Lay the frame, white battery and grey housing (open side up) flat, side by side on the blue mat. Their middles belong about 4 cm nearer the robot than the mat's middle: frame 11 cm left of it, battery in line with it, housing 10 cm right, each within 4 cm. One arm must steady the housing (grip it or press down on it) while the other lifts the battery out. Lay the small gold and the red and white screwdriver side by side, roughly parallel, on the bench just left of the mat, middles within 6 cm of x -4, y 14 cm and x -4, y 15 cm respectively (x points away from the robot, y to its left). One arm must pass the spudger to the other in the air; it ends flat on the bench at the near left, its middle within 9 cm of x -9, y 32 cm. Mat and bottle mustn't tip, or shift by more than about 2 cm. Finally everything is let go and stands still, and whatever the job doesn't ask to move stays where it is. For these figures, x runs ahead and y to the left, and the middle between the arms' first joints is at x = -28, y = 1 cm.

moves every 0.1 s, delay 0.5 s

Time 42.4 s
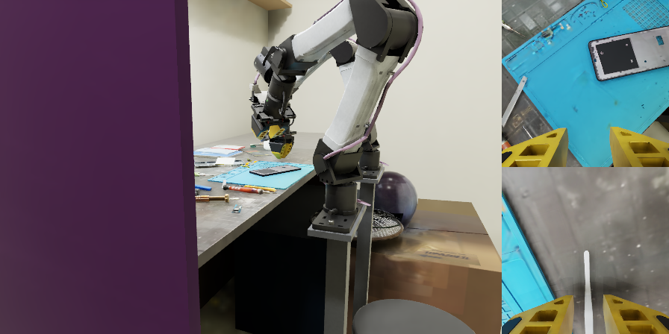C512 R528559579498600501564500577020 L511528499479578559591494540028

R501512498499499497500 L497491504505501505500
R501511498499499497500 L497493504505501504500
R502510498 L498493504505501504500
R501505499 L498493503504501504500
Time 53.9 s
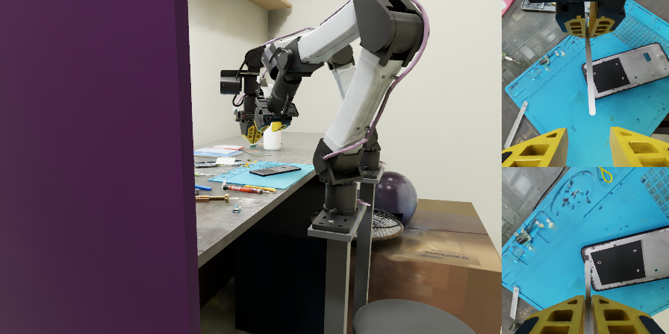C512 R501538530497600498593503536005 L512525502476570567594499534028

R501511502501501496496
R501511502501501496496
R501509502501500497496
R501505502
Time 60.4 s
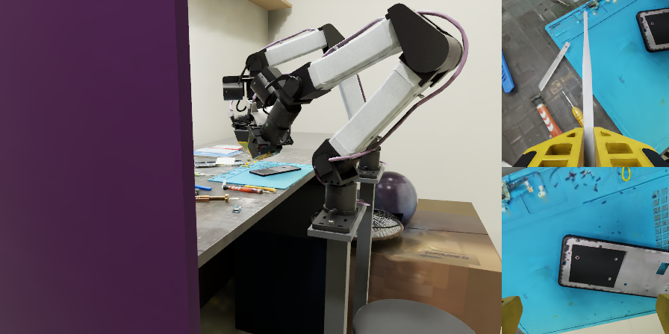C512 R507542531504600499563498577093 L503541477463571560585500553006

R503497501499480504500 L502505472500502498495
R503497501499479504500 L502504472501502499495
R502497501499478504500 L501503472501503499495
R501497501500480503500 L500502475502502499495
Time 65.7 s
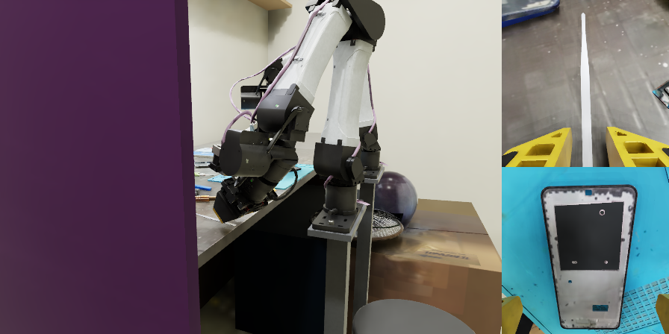C512 R518549533501600499440501580093 L488558419446572544565502576023

R503514500 L481488537503505499500
R502515500 L477488535502504501500
R502515500 L473489534501503502500
R503516500 L471489535501503503500
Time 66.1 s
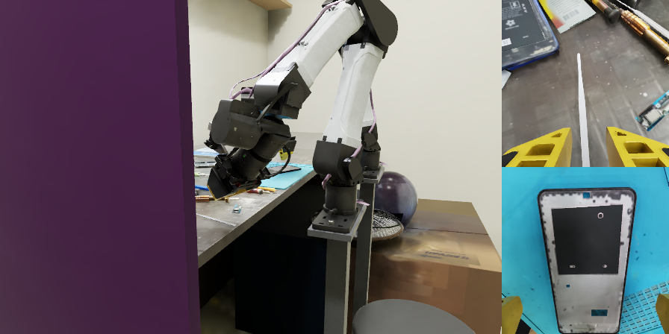C512 R518550533500600499440501580093 L485549427449572548570502571023

R504517500501500497500 L469491536502503503500
R504518500501500497500 L469492535502503504500
R504519501501500496500 L469491535502503504500
R504519501501500496500 L469490533502503505500
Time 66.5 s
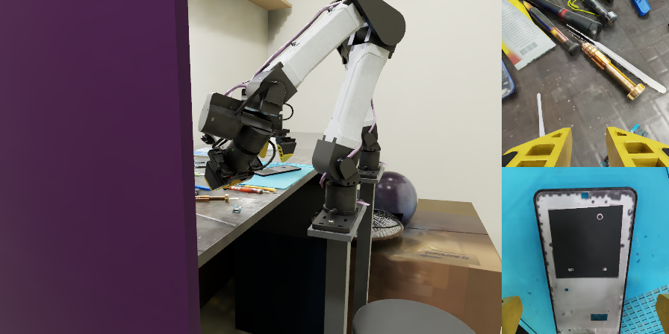C512 R518552533499600499440500580093 L482548441457572555577497563023

R504519501501500496500 L470489530502503505500
R504518501501500496500 L473490525502502505500
R504518501501500497500 L477490521502501505500
R504517501501500497500 L479491518502501505500
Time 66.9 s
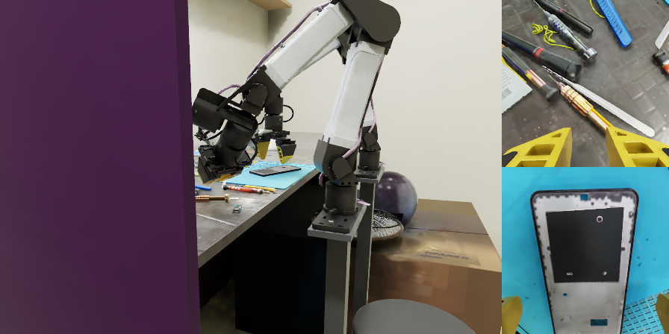C512 R518553533498600499440500580093 L477548453463572559582496557023

R505517501501500496500 L481491516502501505500
R504515501501500496500 L483492512502500505500
R505515501501500496500 L484492511502500504500
R505515501501500496500 L484492511502501504500
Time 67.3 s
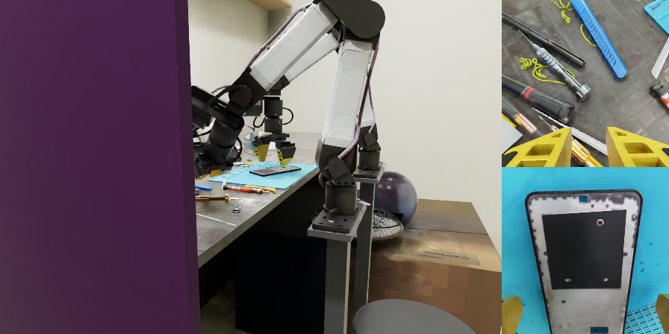C512 R518555533498600499440500580093 L473547462465571561585496553023

R505516501501500496500 L484493513501501504500
R505517501501500496500 L485492514501502504500
R506517501501500496500 L485492513502501504500
R506515501501500496500 L486492510502501504500
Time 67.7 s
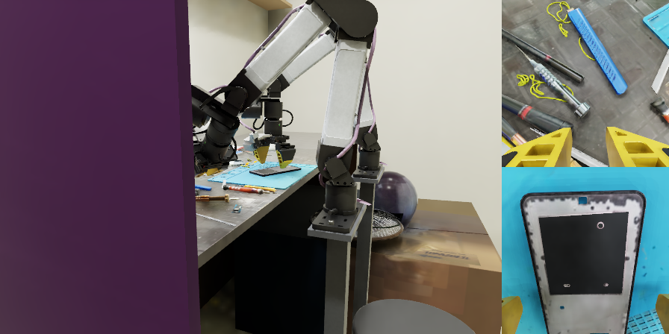C512 R518557533498600499440500580093 L471547465465570562585497552023

R506514501501500496500 L487493507501500504500
R505513501501500496500 L488493506501500504500
R506513501501500496500 L488492506501500504500
R506513501501500496500 L488492506501500504500
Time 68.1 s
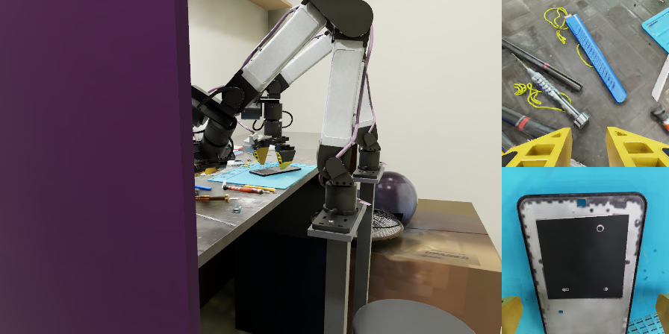C512 R517558533498600499440500580093 L470547467466570563586497550023

R506510502501500497500 L488492506501500504500
R503505501 L490494505501500504500
L494497503
L497499501
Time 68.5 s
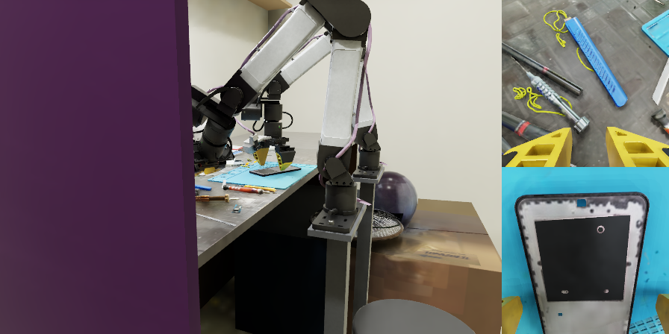C512 R518558533499600499440500580093 L470547467466570563586497550023

hold
hold
hold
hold
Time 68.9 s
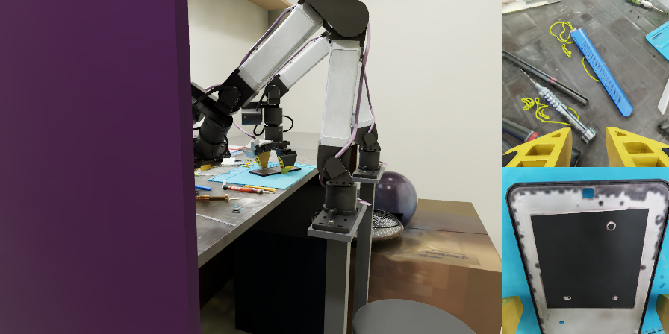C512 R519561533502600499440501580093 L467545469464568564587499550023

R500501501500500500469
R500501501500500500469
R501500499499500499483
R501500499499500499490
R501500499499500499490
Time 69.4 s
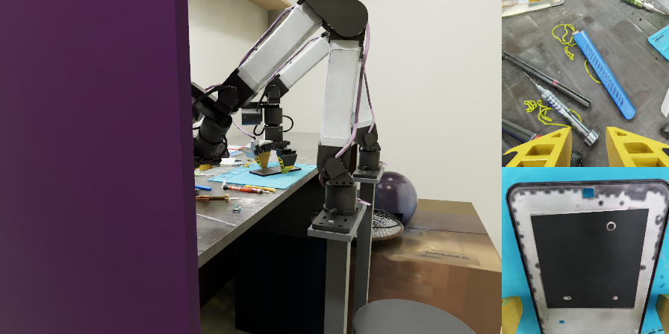C512 R519561533502600499440501580093 L466545469463568564586499550023

R501500499499500499490
R500477496
R499455492
R498457492
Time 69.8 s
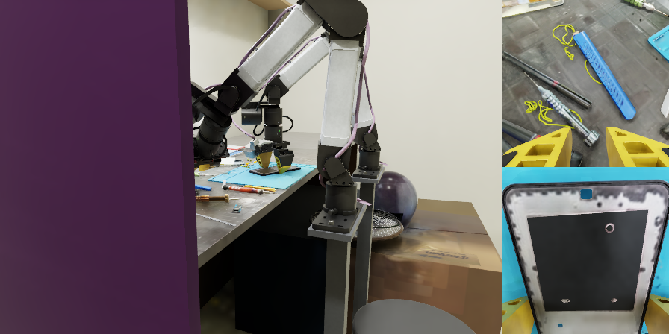C512 R519561533501600500440500580073 L466545469463567564586500550023

R498467494
R504480495
R504486495
R500486495
R498486495499500503490
R496487496500500504490
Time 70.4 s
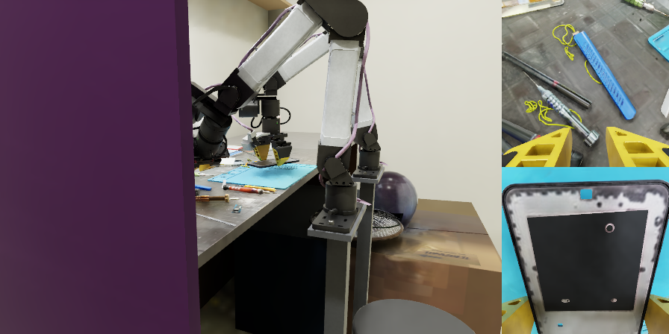C512 R517553533502600500441501580073 L466545469463567564586500550023

R496490498500500504490
R497495499
hold
hold
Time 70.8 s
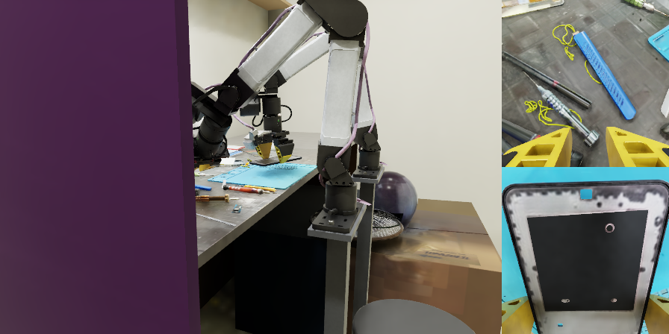C512 R519553533505600500441503580073 L466545469463567564586500550023

hold
R497501493500508500490
R495500486500516500490
R493500479500522499490
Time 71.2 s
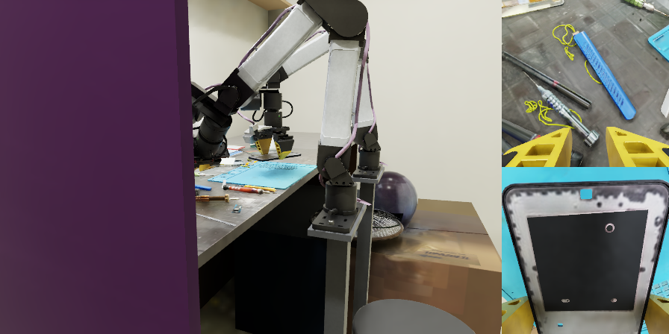C512 R518550532501600500441501581073 L466545469463567564586500550023

R493501478500526498490
R494505479499529497490
R496508480500531496490
R497509481500531496490
R495508481500531496490
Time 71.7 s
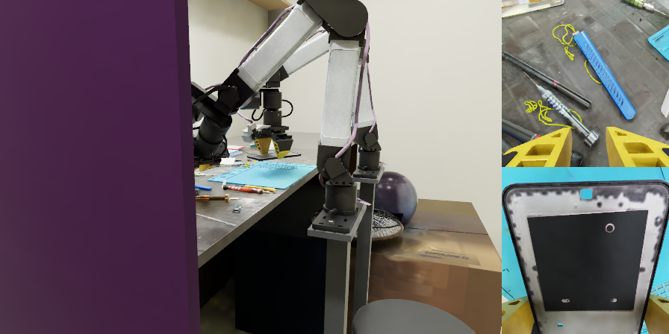C512 R517548529500600500447500585073 L466545469463567564586500550023

R495508482500531497490
R495508484500531497490
R496510485500531496490
R495510486501531496490
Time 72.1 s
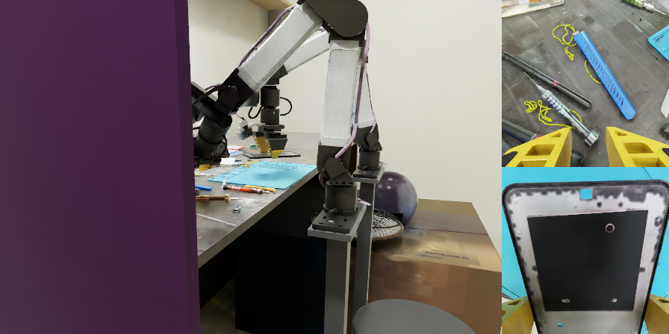C512 R514547521499600499470500595073 L466545469463568564586500550023

R495512487501531496490
R496512487501531497490
R496514486501529497490
R495516484501526497490
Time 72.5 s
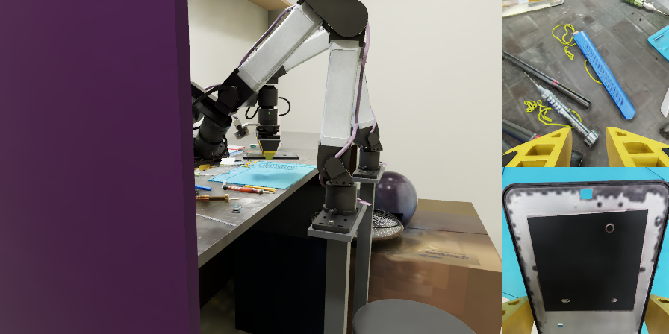C512 R512547514499600498501502600073 L466545469463568564586499550023

R494522485501518498490
R494526488502512498490
R494526492502507499490
R494524495502504499490
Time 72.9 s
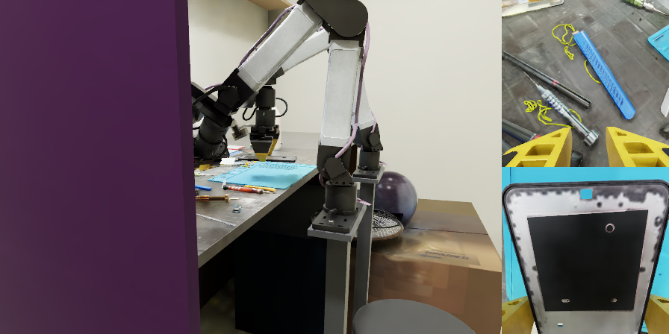C512 R511547510500600498526502597073 L466545469463568564586499550023

R495520497
R496519500
R497520501
R498522502
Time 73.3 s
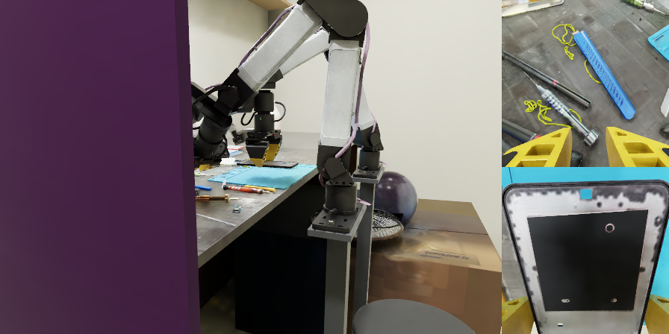C512 R510551504502600498542501591073 L466545469463568564586499550023

R500524502
R502526503
R503523504502500498490
R503520503
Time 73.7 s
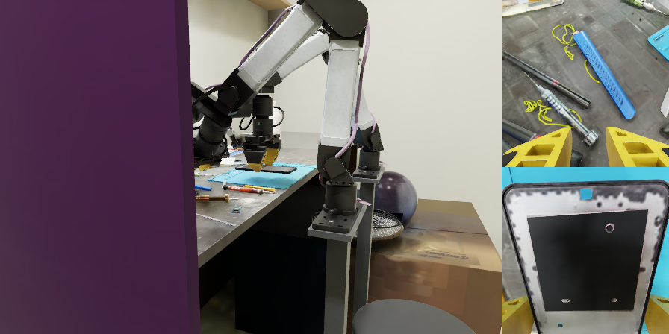C512 R509553503501600497544502590073 L466545469463568564586499550023

R502517503
R502516503
R503516504502500498490
R504516504502500497490
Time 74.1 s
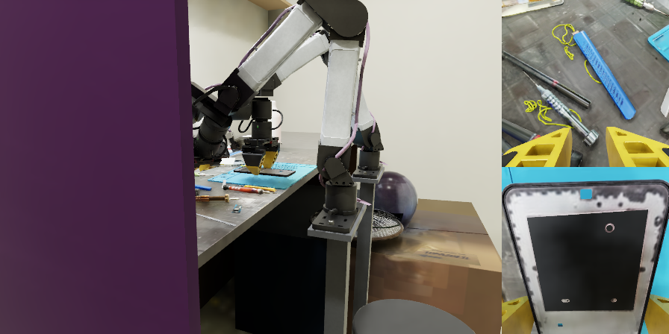C512 R508556502500600497544503590073 L466545469463568564586499550023

R503514504502500497490
R501509503
R500503502
R500500502
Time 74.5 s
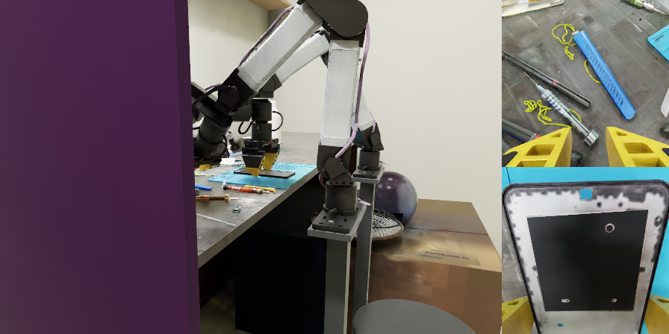C512 R508557502499600497544503590073 L466545469463568564586499550023

R500499502
R500499502
R500499502
hold
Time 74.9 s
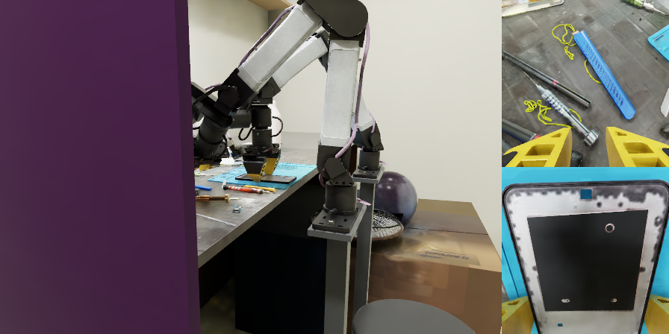C512 R509560503502600498544501590073 L466545469463568564586499550023

hold
R500499500501500500519 L500500500500500500477
R500499500500500500519 L500500500500500500477
R500499500500500500514 L501500500500500500493
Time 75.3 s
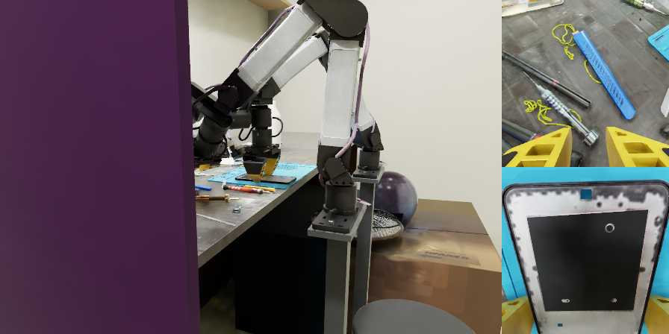C512 R509560503502600498544501590073 L466545469463568564586499550023

hold
hold
hold
R500490500 L499501515500503499500
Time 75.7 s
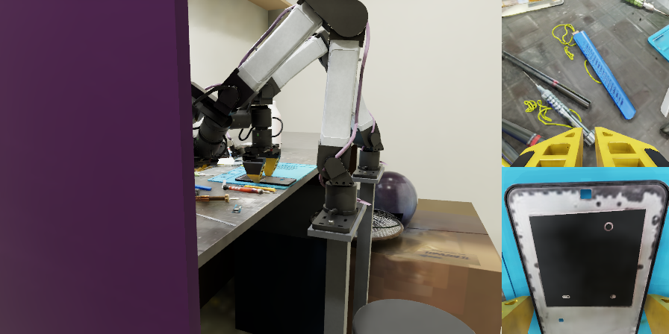C512 R509560503502600499544500590090 L466545469463568564586499550000

R500481500 L498501530501505499500
R499480500 L496501529501505500500
R493471509501504502500 L493500530501504501500
R489464518502508502500 L490499531501503502500
R489465519502508503500 L489497528501502502500
R486469528503513503500 L490497531501503502500
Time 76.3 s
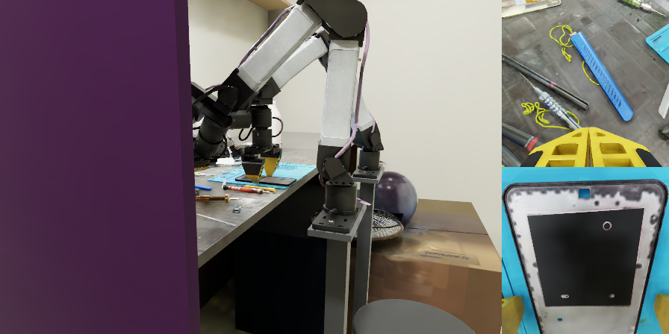C512 R509560503503600499544499590091 L467545471465568565588499548000

R487477534504516502500 L489498532501503502500
R488481533504515502500 L488498529501503502500
R485486536504517502500 L489499531501503503500
R485491537505517502500 L491499533502504502500
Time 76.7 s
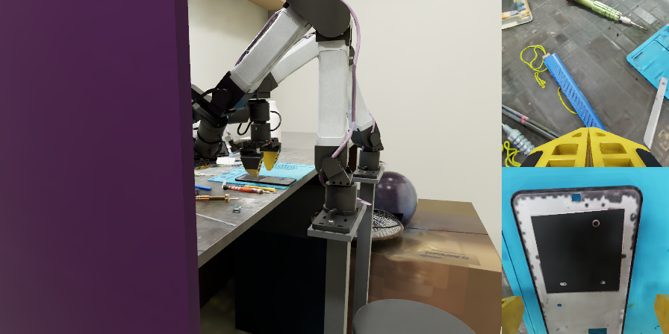C512 R507554506503600500548498588091 L467546484473568568592497540000

R486494532504516501500 L491499530502503502500
R485499535505517501500 L490499532502503502500
R484502537505518500500 L490499534502503503500
R485502533505516500500 L489498531502503503500
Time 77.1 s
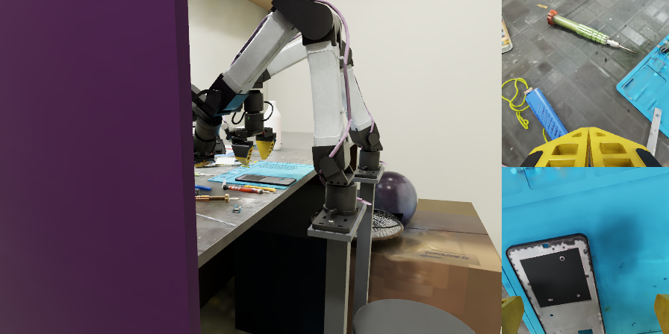C512 R503549517502600503561496579091 L466546494476568569594497535000

R484500536505517501500 L490499533502504502500
R484500537505517501500 L490499534502504502500
R486500533505515501500 L491500531502503502500
R485501537505517501500 L493502531502504501500
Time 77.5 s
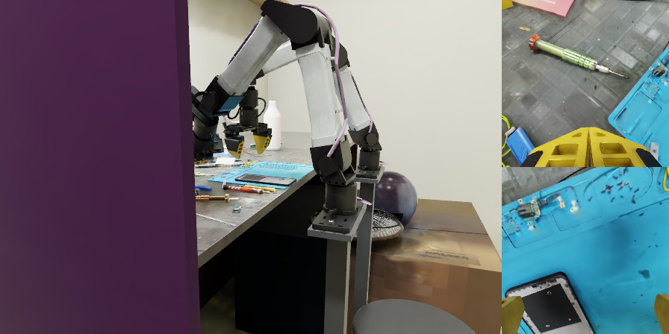C512 R498548528501600507573495568091 L464547504481567571596497529000

R485501538505518501500 L495503534502504501500
R486501534505516501500 L493502531502504501500
R486501537505517502500 L494502532502504501500
R486501538506518502500 L494502534502505500500
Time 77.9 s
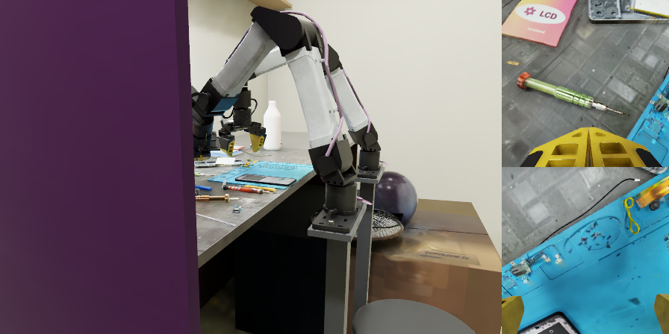C512 R493547537500599510583494556091 L462546514484566574597498524000

R486501534505516502500 L495503530502504500500
R486502537505517502500 L497504533502505499500
R486502538505518502500 L499506535502506498500
R488502532505515501500 L498505530502505498500
